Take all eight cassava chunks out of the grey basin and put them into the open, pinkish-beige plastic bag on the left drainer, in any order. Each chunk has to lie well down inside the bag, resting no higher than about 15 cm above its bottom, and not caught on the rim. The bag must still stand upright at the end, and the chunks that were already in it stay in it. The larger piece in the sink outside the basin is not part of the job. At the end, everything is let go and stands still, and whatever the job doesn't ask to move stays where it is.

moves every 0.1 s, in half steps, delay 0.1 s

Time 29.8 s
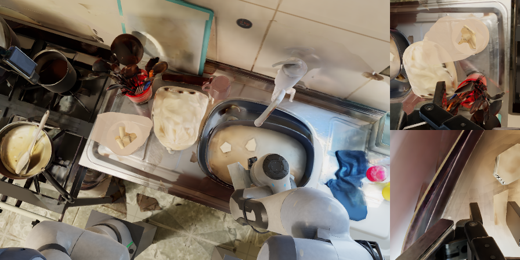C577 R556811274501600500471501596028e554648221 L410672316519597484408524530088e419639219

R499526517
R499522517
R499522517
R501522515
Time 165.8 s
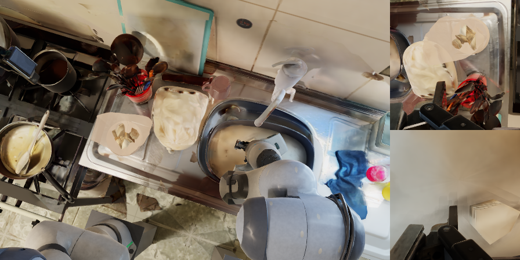C577 R555814305503595530405494530063e548659239 L410672316519597484408524530088e419639219

hold
R502500499499500498460
R502500499499500498460
R500500500499500498460
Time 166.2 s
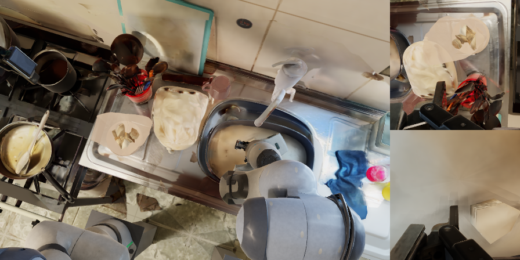C577 R555814305503595530405494530046e548658239 L410672316519597484408524530088e419639219

R500500500499500498460
R500500500500498500460
R500500500500498500460
R502500499500500500460
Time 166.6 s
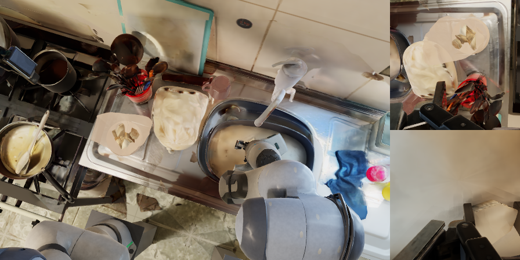C577 R555814305503596529405494530039e547658238 L410672316519597484408524530088e419639219

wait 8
R500482494
R498462488
R496432480
R493408473
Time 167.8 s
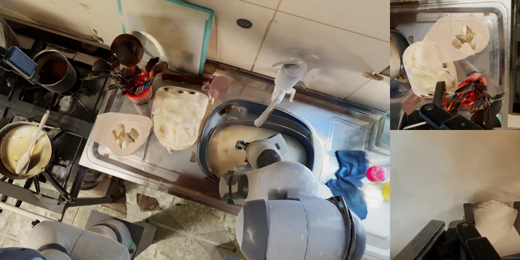C577 R555811304503596529405494530039e547655234 L410672316519597484408524530088e419639219

R475386456500496500490
R457376440499494503490
R430378426497492505490
R412382417497490509490
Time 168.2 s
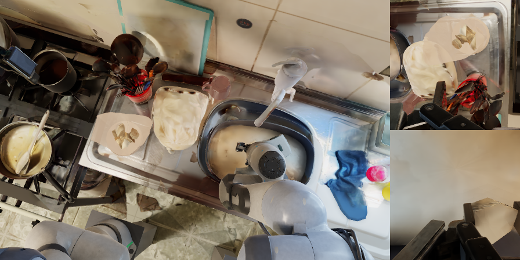C577 R551796297502596527404494529039e546646217 L410672316519597484408524530088e419639219

R394390427497490509490
R380396440497490511490
R373398466497490511490
R370402483497492511490
